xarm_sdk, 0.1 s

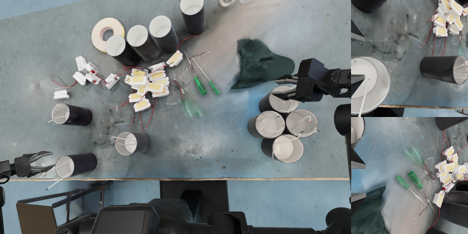R 433 -448 239, 21 61 -76, 95 -32 -1, 36. L 221 499 205, 18 -62 -76, -96 -27 -1, 47. Camera 284 -228 909, 12 20 -97, -6 -98 -21
right.set_servo_cartesian([432.8, -448.5, 239.4, -179.6, -40.2, 70.8])
right.set_gripper_position(286)
left.set_servo_cartesian([220.6, 499.0, 204.6, -179.5, -40.4, -74.7])
left.set_gripper_position(378)

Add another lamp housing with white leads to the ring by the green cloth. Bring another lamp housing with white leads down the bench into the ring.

right.set_servo_cartesian([421.9, -417.9, 251.7, -180.3, -40.3, 72.1])
left.set_servo_cartesian([220.5, 499.0, 204.6, -179.5, -40.3, -74.7])
left.set_gripper_position(368)
